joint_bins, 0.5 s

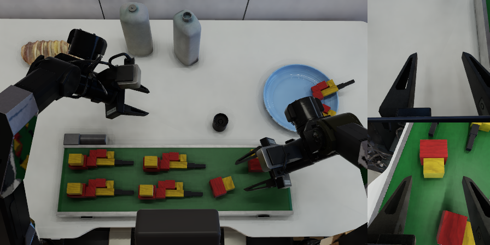R joints 14 101 -50 42 54 -91, 173 -149 90, -22 78 -58, 96 28 1, 57. L joints -21 119 -86 34 -46 60, 339 82 101, 2 -76 -65, -100 -1 -1, 53. Camera 1 2 865, 35 -2 -94, 0 -100 2

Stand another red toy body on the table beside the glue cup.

120 136 125 140 127 108 152 130 142 109 134 127 130 143
